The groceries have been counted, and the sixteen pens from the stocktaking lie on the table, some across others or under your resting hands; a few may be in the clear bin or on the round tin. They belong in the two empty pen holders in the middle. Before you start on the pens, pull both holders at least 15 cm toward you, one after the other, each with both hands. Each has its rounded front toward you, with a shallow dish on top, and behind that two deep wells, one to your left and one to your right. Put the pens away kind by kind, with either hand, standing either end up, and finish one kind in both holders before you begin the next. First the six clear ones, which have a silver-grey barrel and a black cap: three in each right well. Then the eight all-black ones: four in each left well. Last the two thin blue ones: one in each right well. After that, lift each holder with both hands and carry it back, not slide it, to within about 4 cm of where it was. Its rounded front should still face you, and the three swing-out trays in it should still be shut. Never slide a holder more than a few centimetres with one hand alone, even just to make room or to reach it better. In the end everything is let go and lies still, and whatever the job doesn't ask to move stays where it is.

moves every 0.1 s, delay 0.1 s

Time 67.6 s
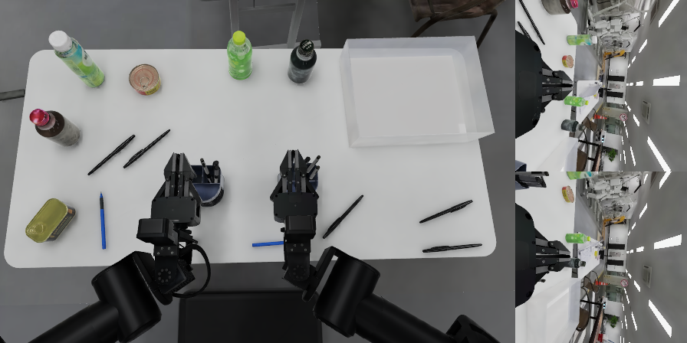C577 R520660296500508600600493501008e592642193 L465660293499507600600493501008e400636188

R496525502 L494523504
R498520500500499499514 L497519502499500500509
R500516499 L500515500
R500510499500500500520 L501508500500500500522
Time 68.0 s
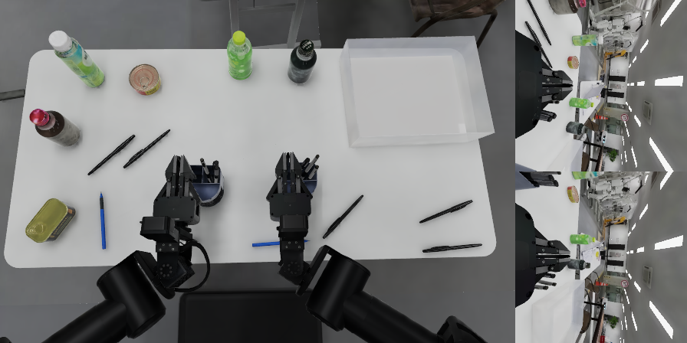C577 R519668297500508600600492501013e588643193 L464668294499508600600493502008e404639186

R499505499499500500512 L501503500500500500522
R499497495499500500507 L501497497500501500515
R499492491 L500493494
R502488486499500501500 L498488487499500500500
